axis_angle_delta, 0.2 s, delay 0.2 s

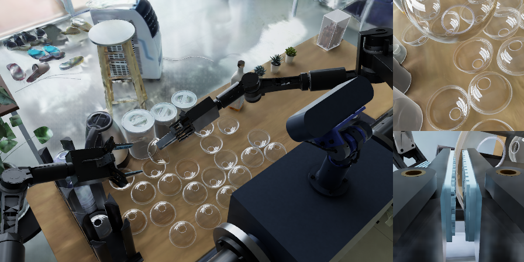R 481 55 297, 13 93 -34, 18 -36 -91, 4. L 496 144 278, -4 -89 -46, -89 24 -38, 83. Camera -120 393 1114, 53 -42 -74, -62 -79 0

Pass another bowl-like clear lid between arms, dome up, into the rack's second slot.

right position: -0.1 0.5 0.4; rotation: 0.52 0.85 -0.07 0.8; gripper: 0.3
left position: -0.1 -0.7 -0.3; rotation: -0.65 0.70 0.29 10.7; gripper: 8.4
